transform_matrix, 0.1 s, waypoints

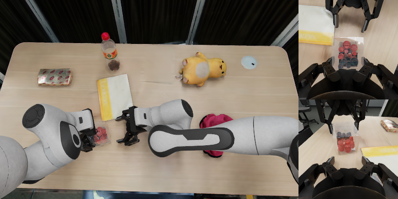R 397 87 29, -14 81 -57, 99 17 0, 85. L 365 190 62, 7 -19 -98, -94 -33 -1, 80. Camera 189 -66 904, 38 3 -93, 5 -100 -1
right matrix: -0.099 0.985 -0.139 0.397 0.566 0.171 0.807 0.087 0.819 0.001 -0.574 0.029; gripper: 0.085
left matrix: 0.326 -0.942 0.074 0.365 -0.924 -0.334 -0.187 0.190 0.201 -0.007 -0.980 0.062; gripper: 0.080

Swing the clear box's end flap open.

right matrix: -0.102 0.984 -0.145 0.387 0.569 0.177 0.803 0.116 0.816 -0.001 -0.578 0.023
left matrix: 0.323 -0.944 0.068 0.365 -0.924 -0.330 -0.192 0.190 0.204 -0.001 -0.979 0.062; gripper: 0.040
